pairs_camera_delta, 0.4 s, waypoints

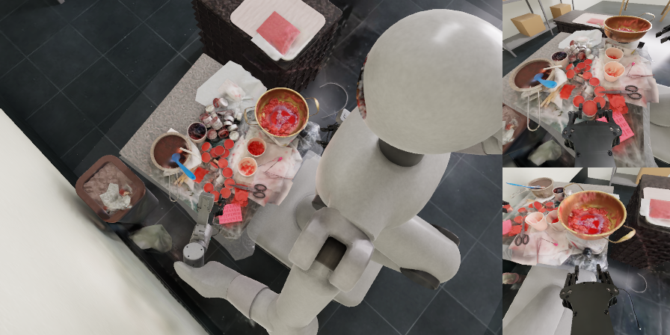R 257 -112 1246, -74 -10 66, 35 -91 25, 44. L -128 103 1199, 15 -64 76, 98 18 -4, 35. Camera 1243, 1 -25 -97

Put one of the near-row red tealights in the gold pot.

R: grip=-1 | L: position x=+4 y=-9 z=-22 rotation rx=+0.0 ry=+0.2 rz=+1.0 grip=-14
